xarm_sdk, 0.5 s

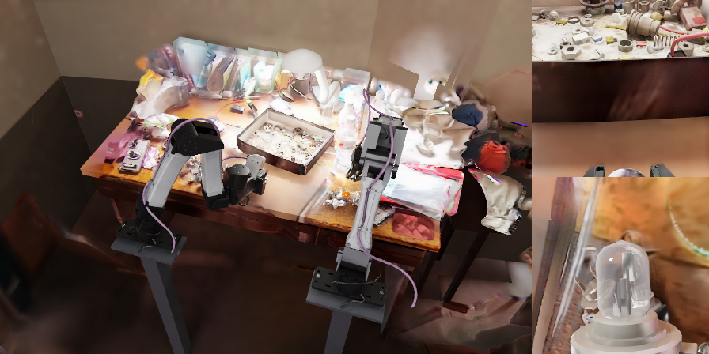R 377 -253 88, 0 45 -89, 9 -89 -45, 23. L 344 48 59, 95 -25 -19, -25 -97 0, 16. Camera -674 -285 1038, 69 22 -68, 30 -95 0
right.set_servo_cartesian([377.1, -252.8, 87.9, -153.5, -2.2, 4.8])
right.set_gripper_position(215)
left.set_servo_cartesian([344.0, 48.2, 59.4, -179.9, -79.3, -14.8])
left.set_gripper_position(154)

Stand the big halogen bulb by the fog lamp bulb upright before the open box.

right.set_servo_cartesian([372.5, -237.2, 97.7, -155.7, -6.8, 6.0])
right.set_gripper_position(147)
left.set_servo_cartesian([344.1, 48.1, 59.8, -180.3, -79.3, -14.5])
left.set_gripper_position(305)
